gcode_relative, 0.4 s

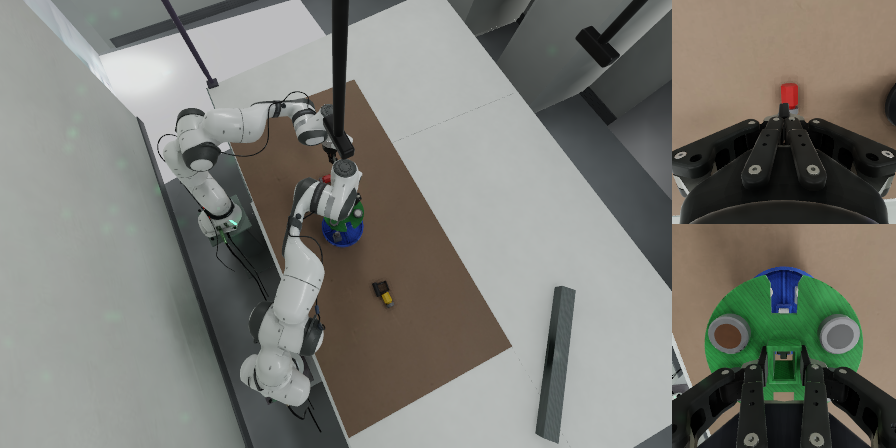R 482 46 302, 0 -1 -100, 100 -9 0, 33. L 561 333 176, -1 0 -100, -13 -99 0, 0. Camera 273 -331 1453, 13 28 -95, 91 -42 0

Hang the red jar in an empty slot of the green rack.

T1 G91 G1 X-0.5 Y0.7 Z-5.7 A0.0 B0.0 C0.0 S0.0
T2 G91 G1 X0.0 Y0.0 Z0.0 A0.0 B0.0 C0.0 S0.0
